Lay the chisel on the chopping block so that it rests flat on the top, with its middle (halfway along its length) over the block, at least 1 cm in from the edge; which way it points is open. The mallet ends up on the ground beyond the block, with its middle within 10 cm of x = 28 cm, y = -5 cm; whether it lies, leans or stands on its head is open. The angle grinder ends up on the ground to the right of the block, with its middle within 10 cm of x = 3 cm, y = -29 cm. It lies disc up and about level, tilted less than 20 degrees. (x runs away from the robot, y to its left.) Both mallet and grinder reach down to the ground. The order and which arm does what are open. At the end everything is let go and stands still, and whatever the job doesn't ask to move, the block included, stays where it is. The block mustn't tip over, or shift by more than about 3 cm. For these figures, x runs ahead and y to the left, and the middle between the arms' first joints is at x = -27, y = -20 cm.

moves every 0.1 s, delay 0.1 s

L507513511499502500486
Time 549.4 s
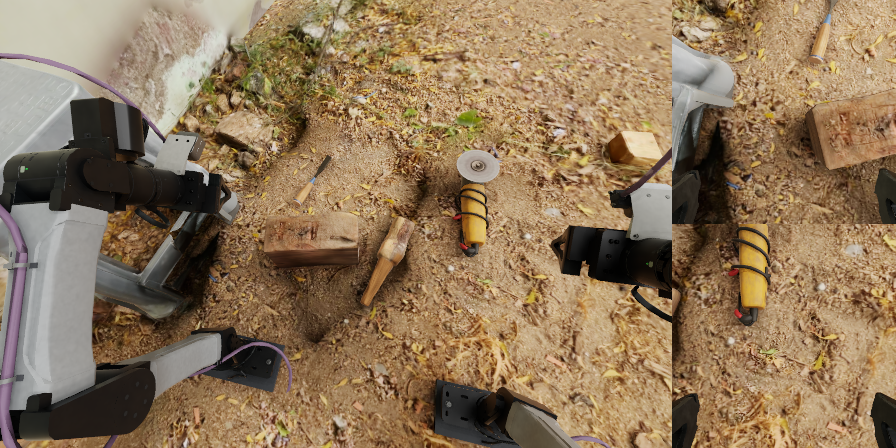C565 R591612284509588546599498484090 L428613319511587548598499480090

L514526522498503501486
L522543536495505502492
L527551545495506502500
L527552551496507503500
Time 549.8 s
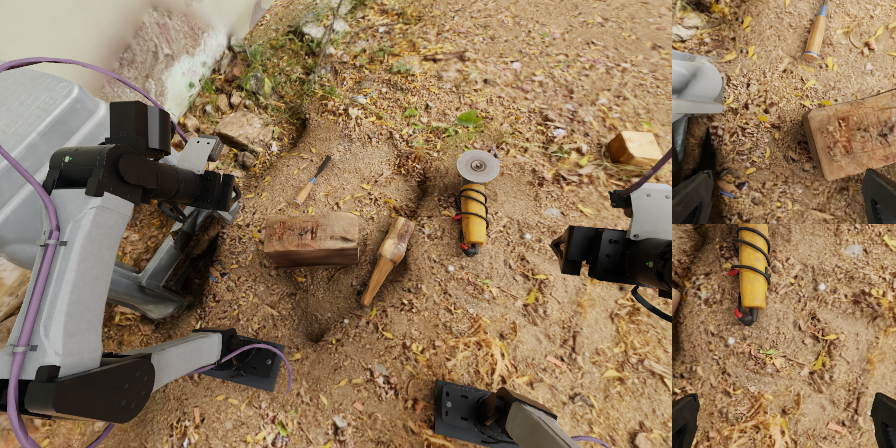C565 R591612284509588546599498484090 L434625326513590541597498474076

L527550552497507503500
L527549552497508503500
L528549551496509503500
L528548551497510503500
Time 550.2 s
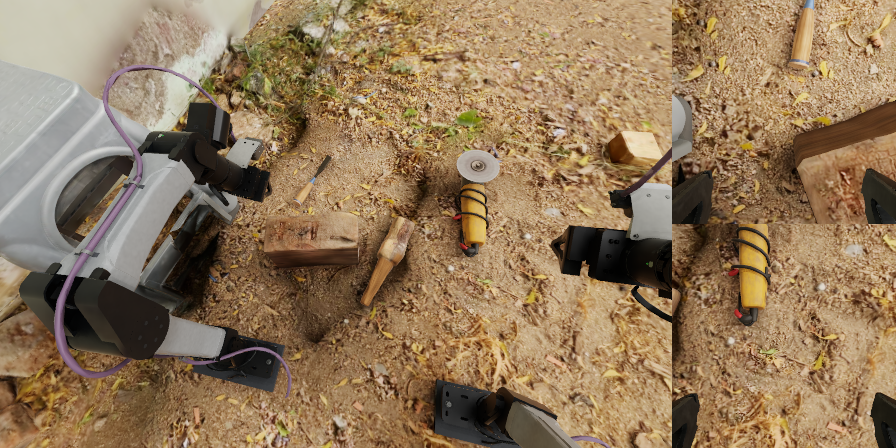C565 R591612284509588546599498484090 L442645340513595530594498467076

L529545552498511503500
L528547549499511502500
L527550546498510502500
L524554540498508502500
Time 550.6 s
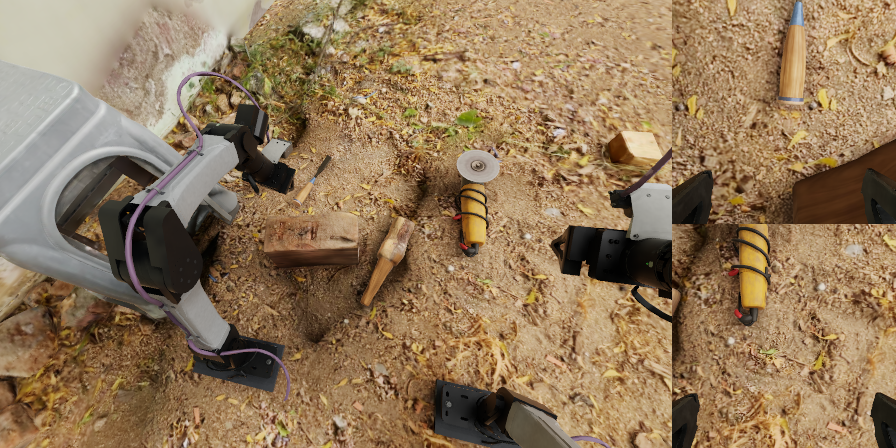C565 R591612284509588546599498484090 L451663354513596523591498458076

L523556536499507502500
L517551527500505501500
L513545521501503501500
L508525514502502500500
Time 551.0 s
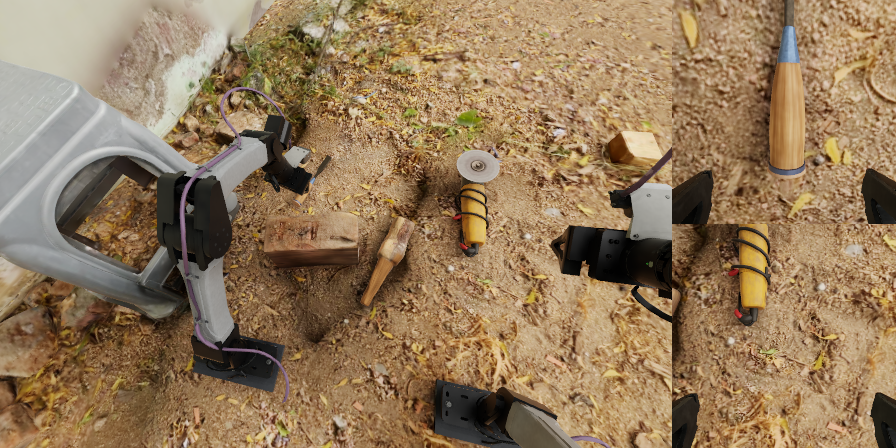C565 R591612284509588546599498484090 L456682362513597519589497454076

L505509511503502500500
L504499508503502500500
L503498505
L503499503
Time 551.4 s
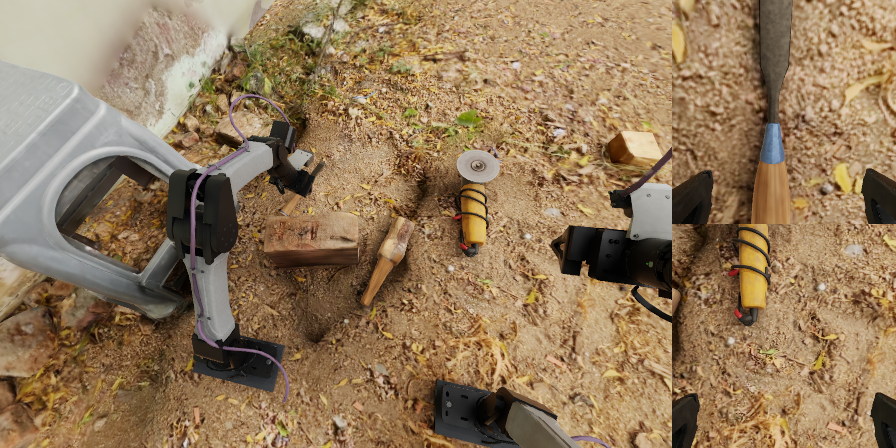C565 R591612284509588546599498484090 L457684364513597521588498453076

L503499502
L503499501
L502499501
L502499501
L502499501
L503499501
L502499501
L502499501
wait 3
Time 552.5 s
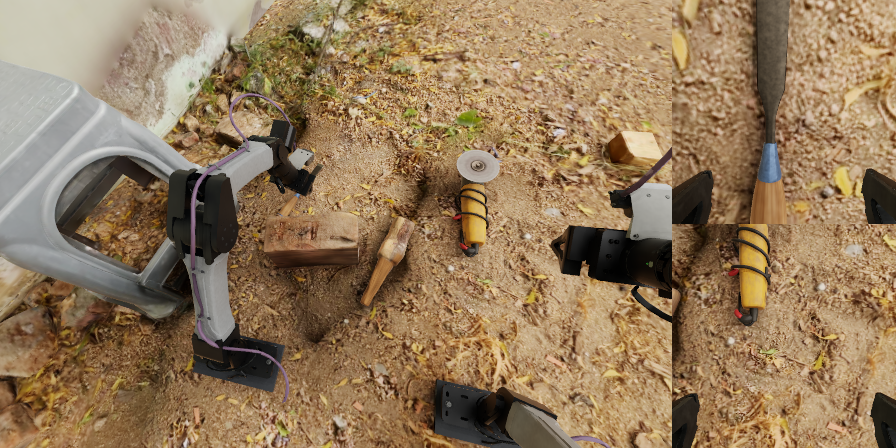C565 R591612284509588546599498484090 L457684365513597522588499453076

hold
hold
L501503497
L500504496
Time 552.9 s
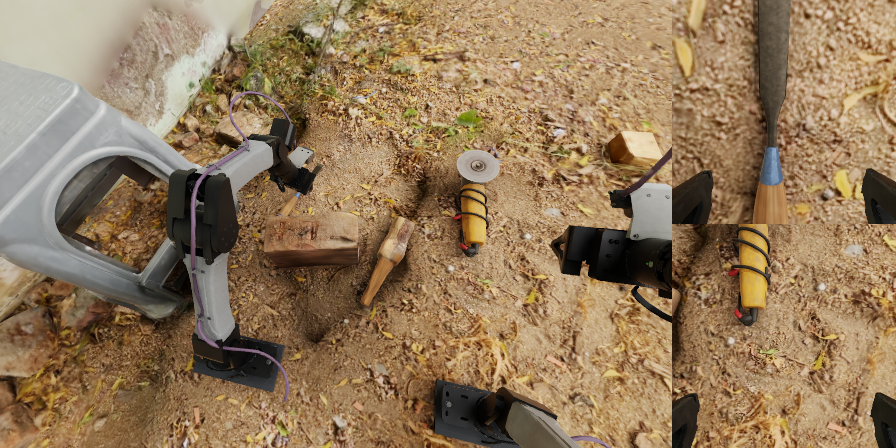C565 R591612284509588546599498484090 L457683366514596523588499452076

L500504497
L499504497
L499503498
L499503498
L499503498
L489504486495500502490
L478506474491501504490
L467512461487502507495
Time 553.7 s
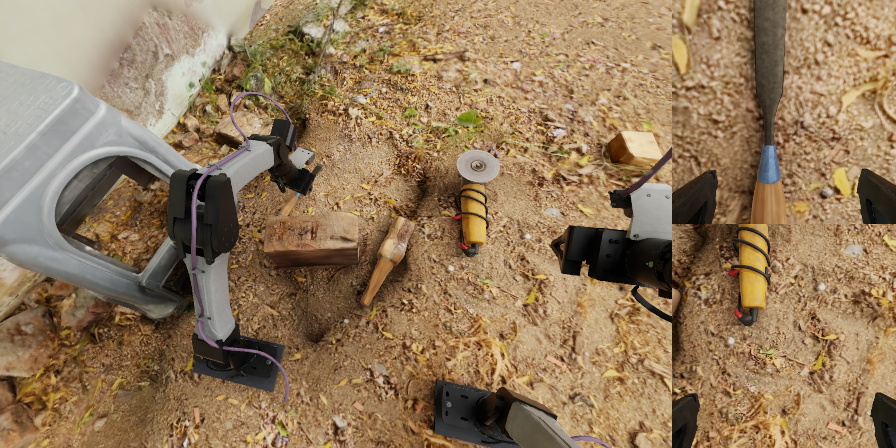C565 R591612284509588546599498484090 L457685364513597521587499451067

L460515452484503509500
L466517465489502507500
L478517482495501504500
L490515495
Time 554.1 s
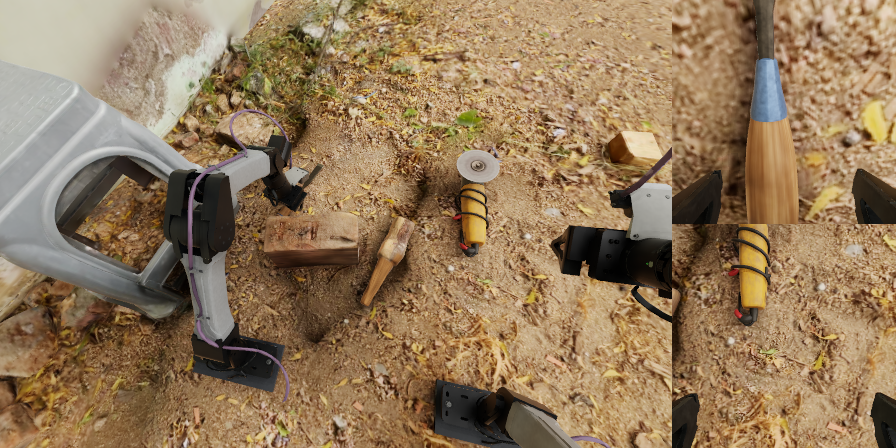C565 R591612284509588546599498484090 L447693352505600505586498449067

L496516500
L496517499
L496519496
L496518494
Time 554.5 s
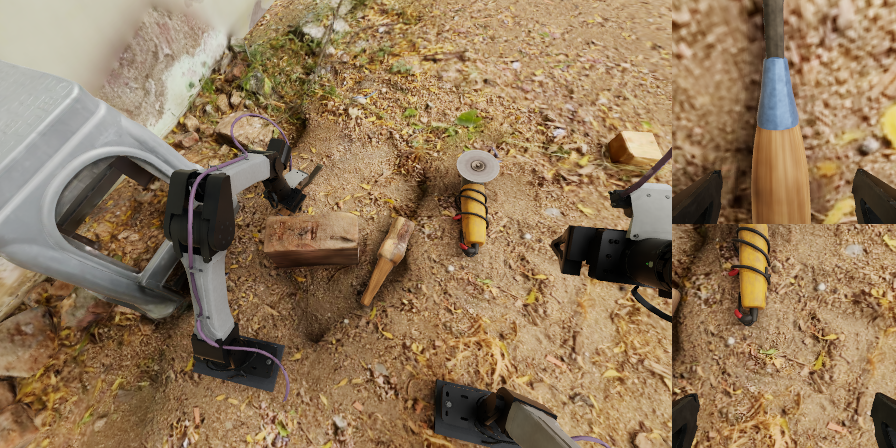C565 R591612284509588546599498484090 L448696354505600508585500448067

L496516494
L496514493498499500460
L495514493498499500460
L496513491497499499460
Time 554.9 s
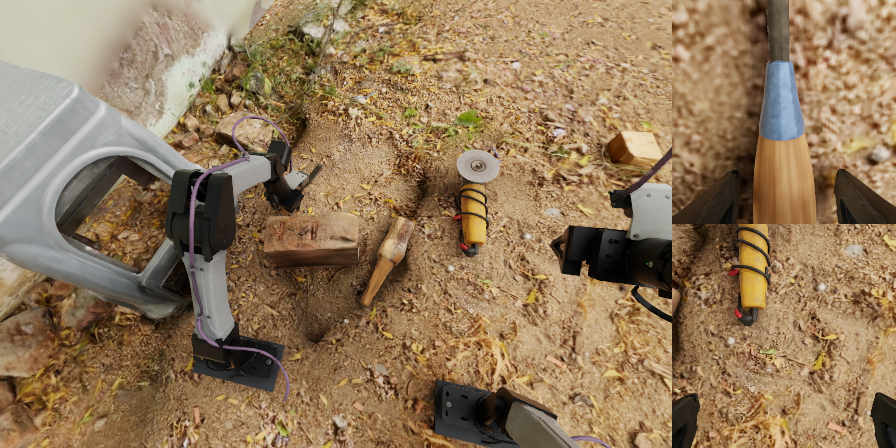C565 R591612284509588546599498484090 L448696355505599510585501448029

L496513490496499500472
L496513489496499500472
L496513489496499500472
L495513489496498500490
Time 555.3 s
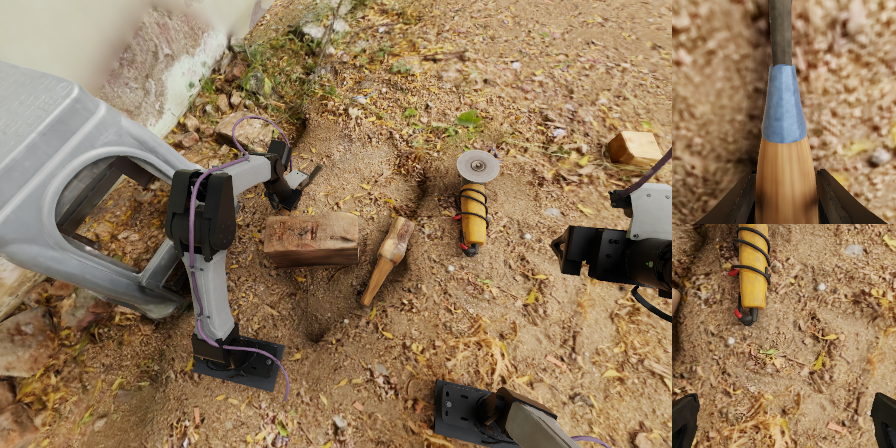C565 R591612284509588546599498484090 L448696355505599510585501447029

L496513489496499500490
L496513489496499500490
L495513489496498500490
L496513489496499500490
L496513489496499500490
L496513489496499500490
L496513489496499500490
L496492491497501500490
L496471492498503499490
L497445493498512499490
L497421493499519499490
L498403497502526498490
L498397495503530497490
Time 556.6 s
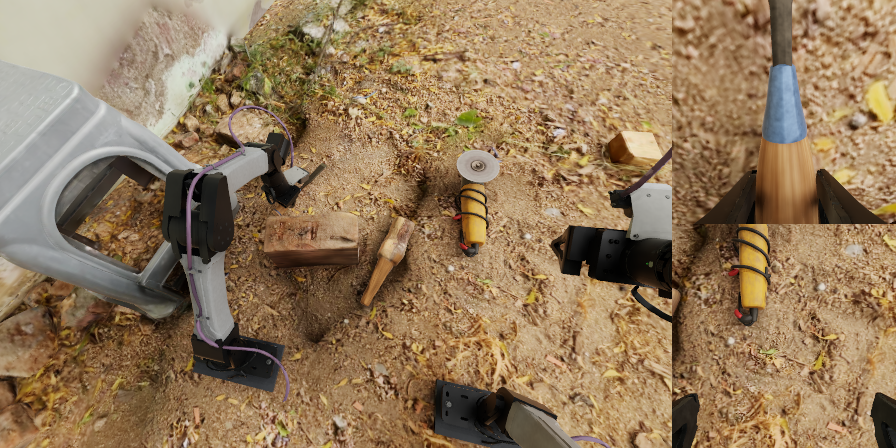C565 R591612284509588546599498484090 L448682355505600508576501435029

L500406481501533498490
L502418466497535498490
L509437444495536499490
L516448431496536498490
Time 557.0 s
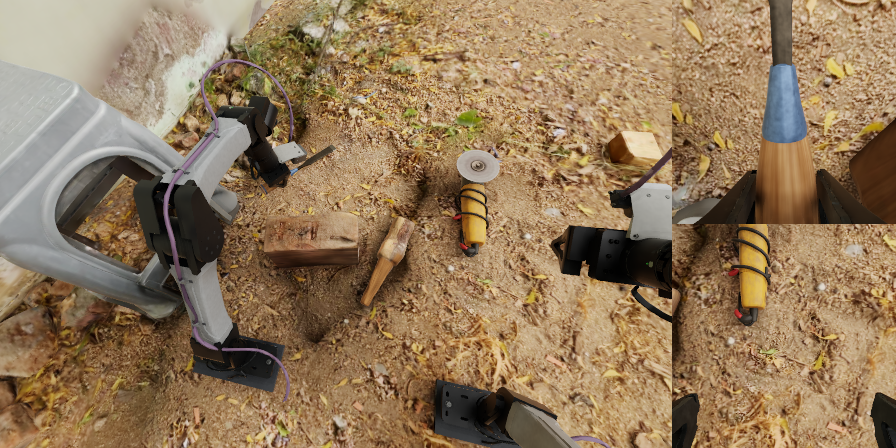C565 R591612284509588546599498484090 L447658353507599509552503414029

L523466419497536498490
L529479414498536497490
L528499422499531496490
L524513434500526496490
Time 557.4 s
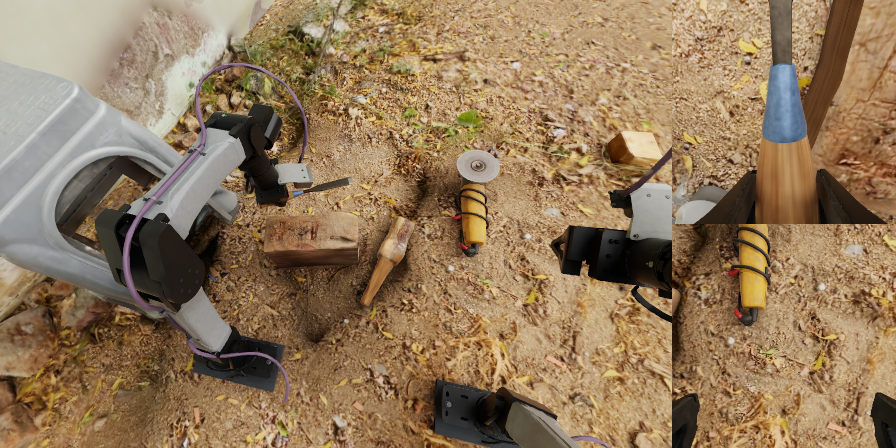C565 R591612284509588546599498484090 L454651328508600501517500402029

L518521459502516495490
L513523478503509495490
L509519493504503495490
L507515498504501495490
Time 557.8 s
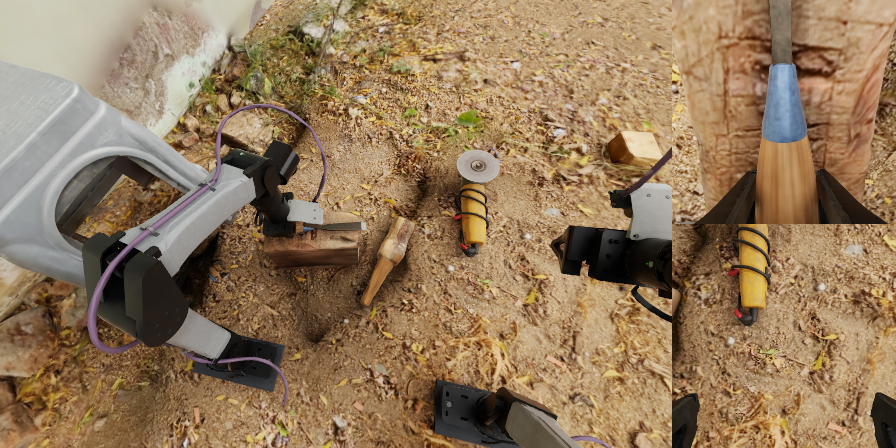C565 R591612284509588546599498484090 L458661316508600497503497400029

L504506499503500496490
L502504498502500497490
L502504498
L501504498
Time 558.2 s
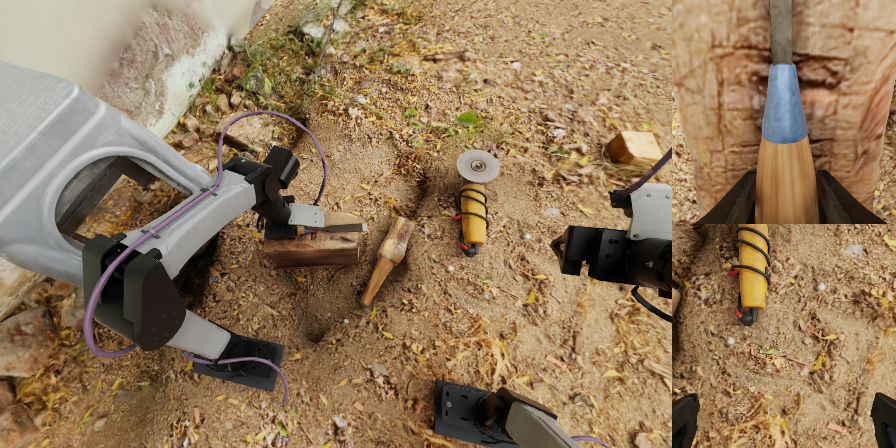C565 R591612284509588546599498484090 L458661316510600499503499400029

L502504498
L501504498
L502504498
L502504498
L500503498500500499530
L499502499500500500530
L499502499500500500526
L498503494
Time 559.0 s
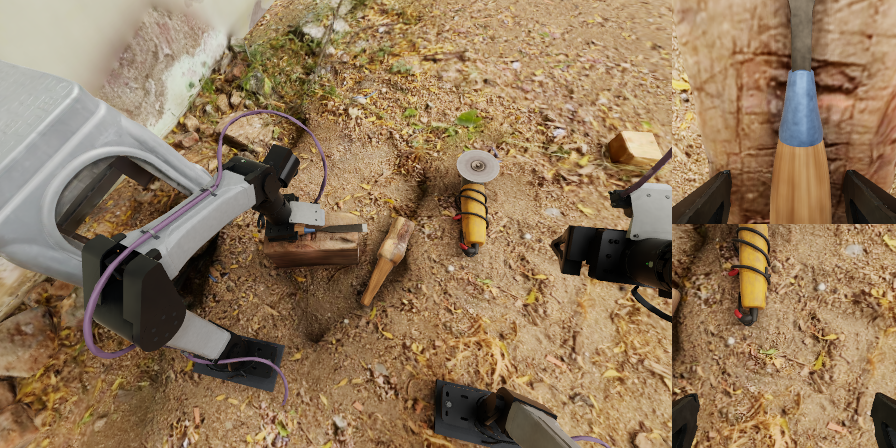C565 R591612284509588546599498484090 L459661318510599502503502400057

L501484493
L503464493498499500500
L523452489501491499532
L541451484503483499532
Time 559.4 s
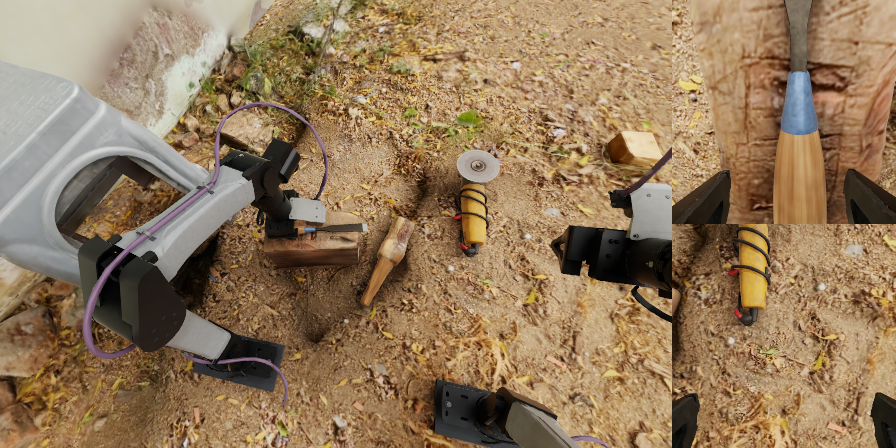C565 R591612284509588546599498484090 L462653320511599505502505400073

R498512516 L555469474503474499517
R496523533499500500500 L560481474505466498500
R495537552498500501500 L557494480506460498500
R497543563498502501500 L555500487508457498500
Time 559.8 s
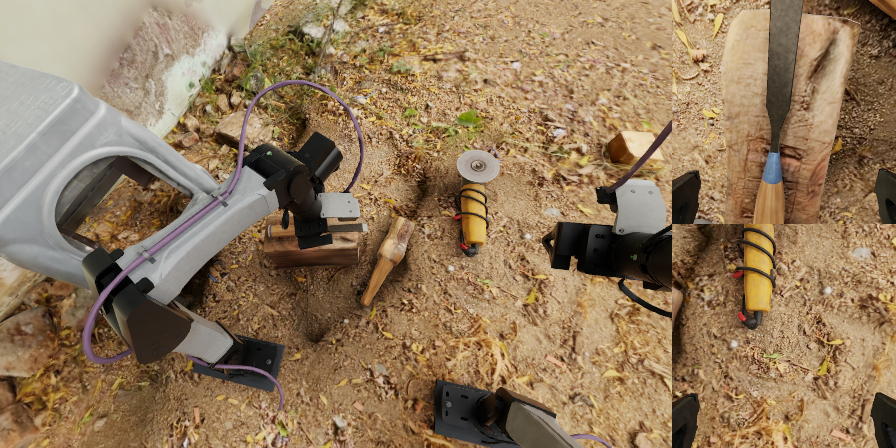C565 R589618291506590544599499487090 L484644311511598513520511403089

R498543567499503501500 L555501492510455497500
R498540568501503500500 L556499495512455496500
R498540568501503500500 L558500496514455495500
R498539568502503500500 L557502496514456495500
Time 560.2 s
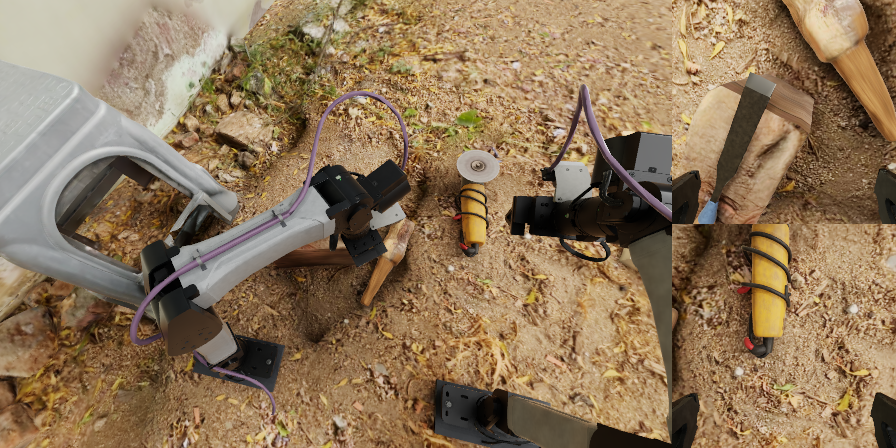C565 R587635310504592538599501488090 L507645306507596527551519416089

R498539568502503499500 L551520496513457496500
R497539567503503499500 L544535496512458497500
R497543561504503499500 L524554499510465499500
R498548555504503499500 L510565502509472500500
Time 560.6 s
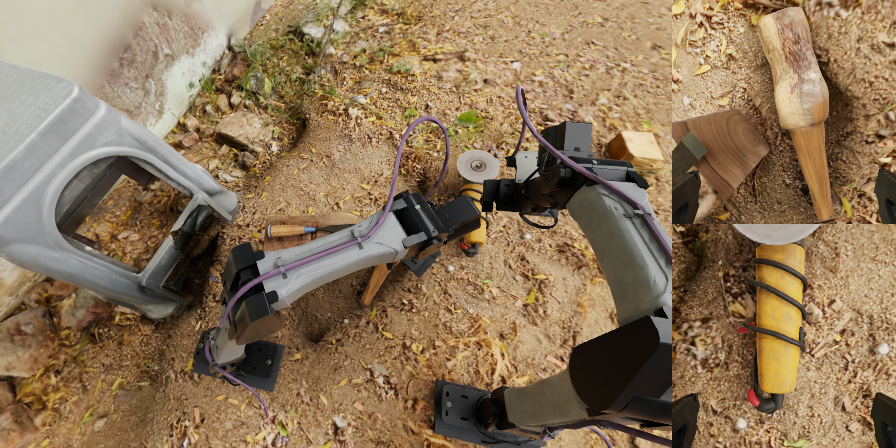C565 R585652329504593536599501487090 L526656302499593537576525440089

R499547542504503499500 L498560505507481499500
R500543534504502499500 L498553508506487497500
R501523524505502499500 L500532509505492496500
R501510514504502499500 L502515509505494496500
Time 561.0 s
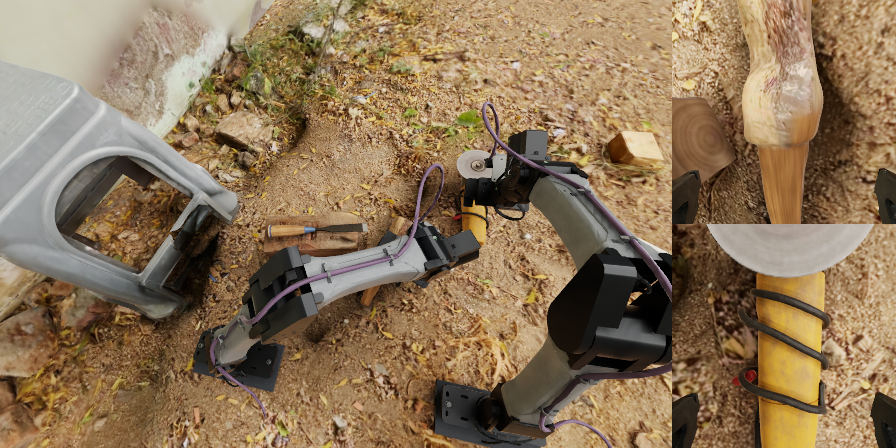C565 R585667339504593537599501486090 L526674301492592540582528450089

R501504507 L501504508504496497500
R500504503 L497502507503496499500
R500505500 L494502505502496501500
R500505499 L493503505502497501500
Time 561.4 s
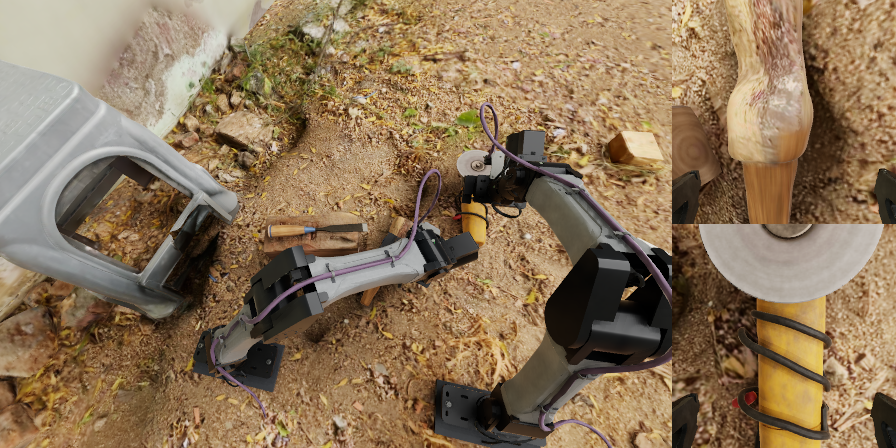C565 R585666341504592540599502485090 L528674302495591541584526452089

R499506499 L493503505502497502500
R499506498 L493503505502497502500
R499506498 L492503505502497502500
R499506498 L492503504502497502500
R499506498 L492503504502497502500
R499506498 L492503504502497502500
R499505498 L492503504502497502500
R500505498 L492503504502497502500
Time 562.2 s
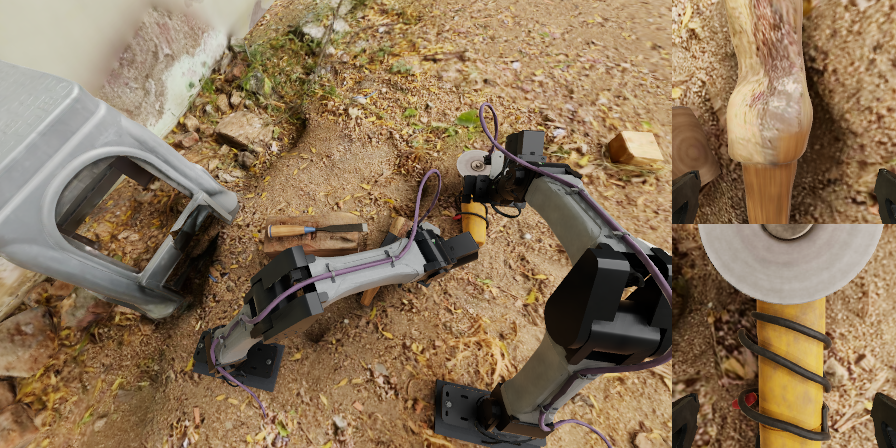C565 R585666341505592540599501485090 L528674302495591542584526452089

R500505498 L493503504501497502500
R500505498 L494502503
R500505498 L496501503
R500505498 L496501502
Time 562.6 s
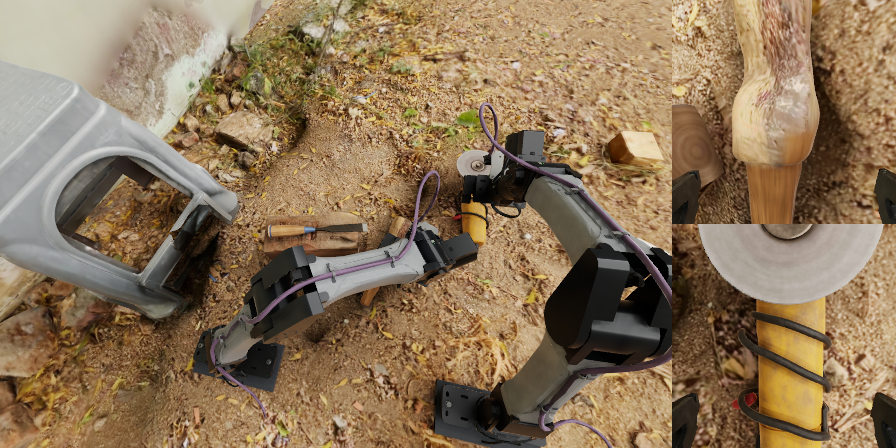C565 R585666341505592540599501485090 L527675302494590542584527454089

R499505499 L496501502
R499504499 L496501502
R499504499 L496501502
R499503499 L496501502
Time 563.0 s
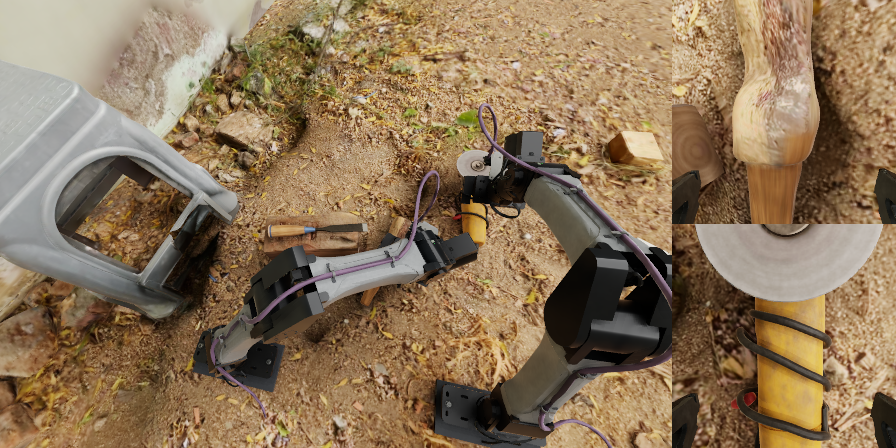C565 R585667341505592539599501485090 L527674302494590543585527454089

R500503499 L496501502
R500502500 L497501501
R500502500 L498501500
R500502500
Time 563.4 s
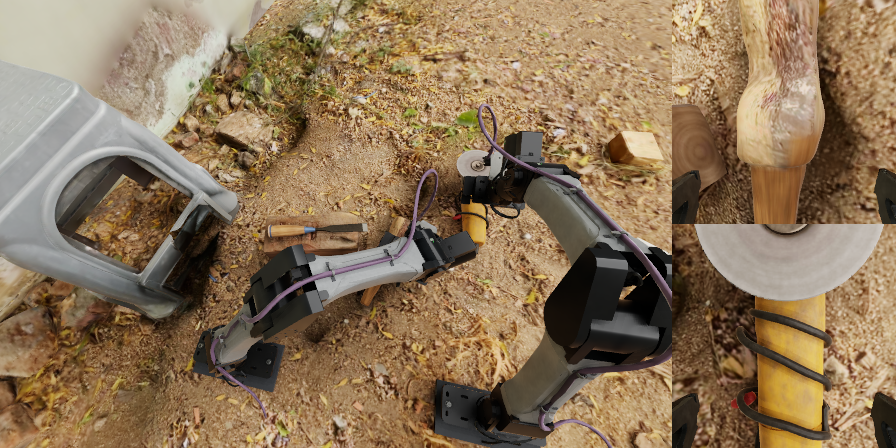C565 R585667341505592539599501484090 L526674303493590542585528455089

R500502500
R500502500
hold
hold
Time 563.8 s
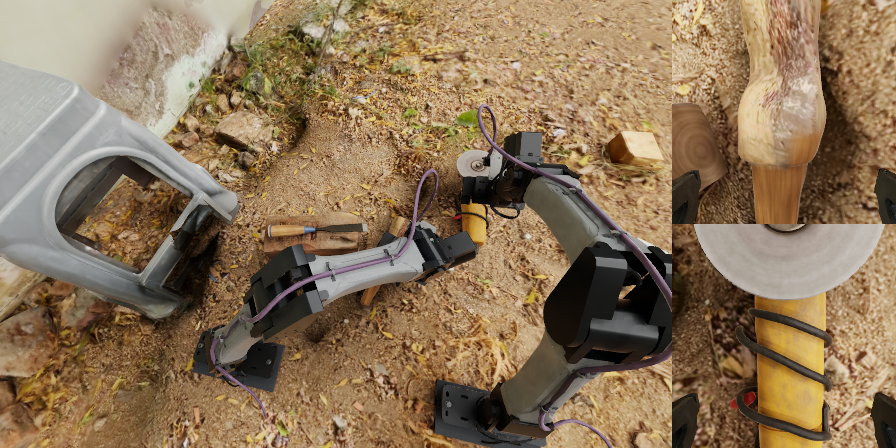C565 R585668341505592538599501484090 L526675303493590542585528455089

hold
hold
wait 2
R503518507 L498517505501501499500
R507537513 L494536511501502499500
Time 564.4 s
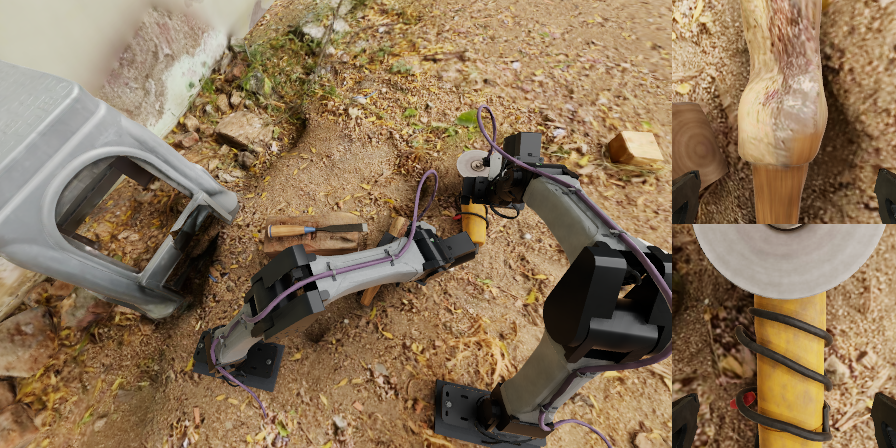C565 R585668341505592538599501484090 L526675303493590542585528455089

R508553519 L492550516
R508558521 L496552522
R505543520 L504541521501503496500
R506527520505499499500 L507531517501503496500
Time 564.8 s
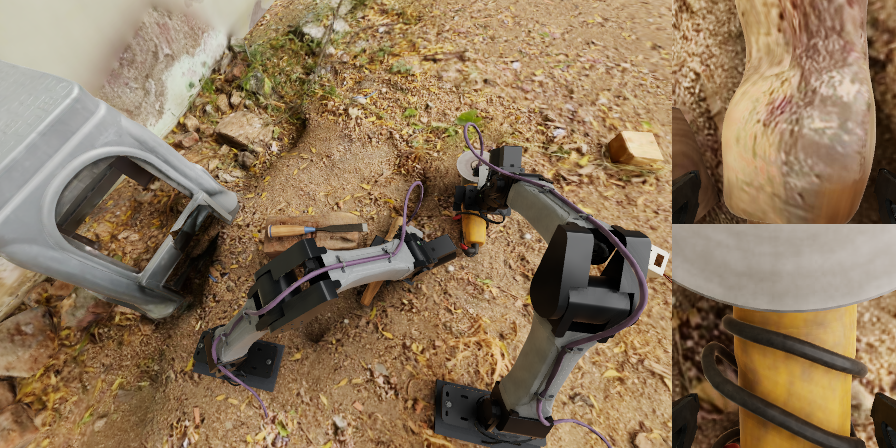C565 R586689344505594533599501484090 L520691307489590541584530455089

R500500500500500500500 L500500500500500500500
R500500500 L500500500
R500499497 L498500498
R502498498 L498500498
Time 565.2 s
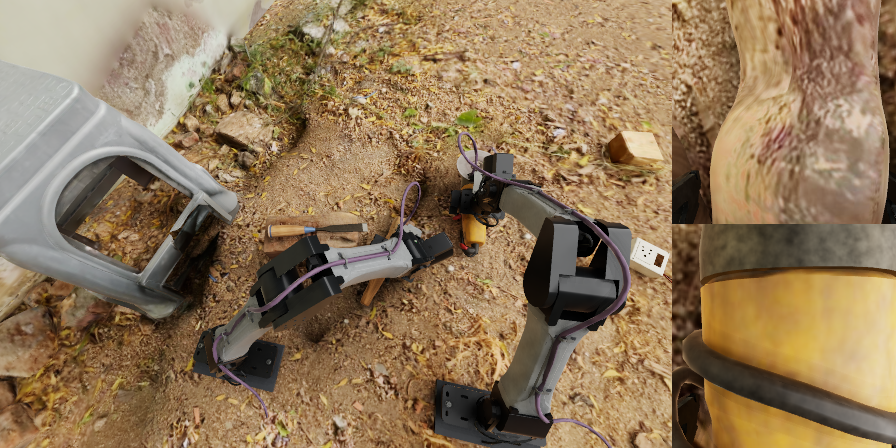C565 R586692345505594534599501484090 L521691308491590542585530456089

R502498498 L499500498
R502498498499500500460 L499500498499500501460
R501498498499500500460 L499500498499500501460
R501498498499500500460 L500500499500500500460
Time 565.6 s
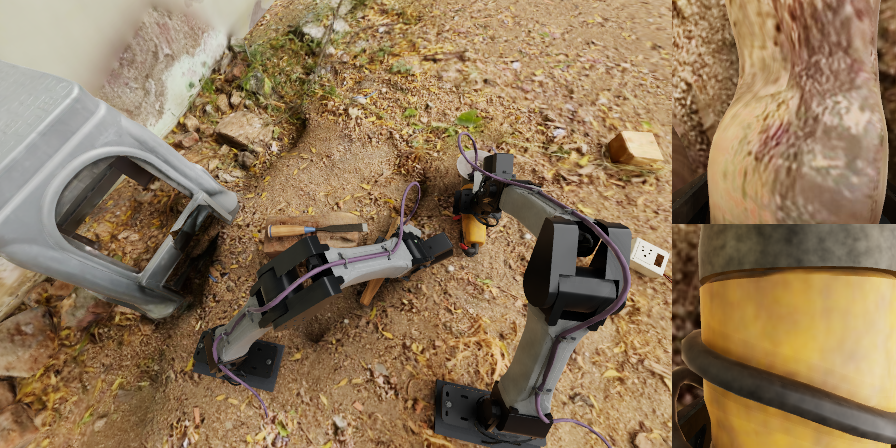C565 R587692345507594534599499483061 L521691308490590542584530456065

R497498499500499502460 L501499499500500500460
R497498498500499502460 L501499499500500500460
R497498499500499502460 L501500499500500500460
R497498499
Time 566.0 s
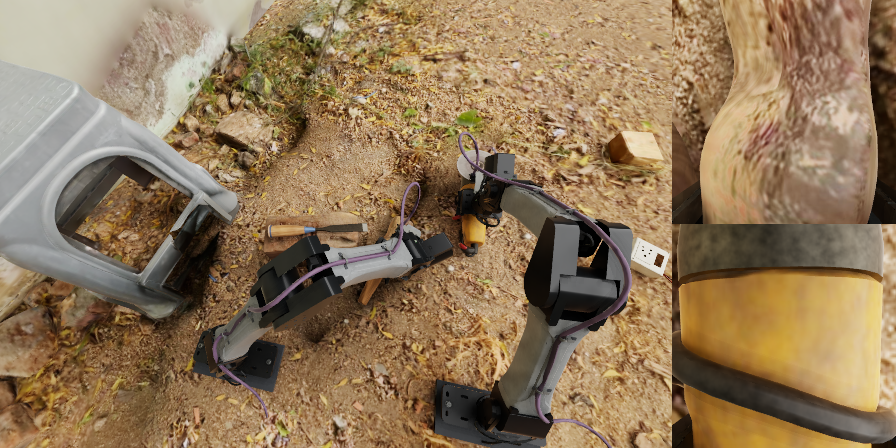C565 R587692345507594534599499483061 L521691308489590542585530456065

R497498498
R497498498
R497498499
R497498498
R497498499
R497498498
R497498499
R497498498
R497498498
R497498498
R497498499
R497498498
R498498498
R498498498
R498498498
R498498498
R498498498
R498498498
R498498498
R498498498
R498498498
R498498498
R498498499
R498498500
R497498500
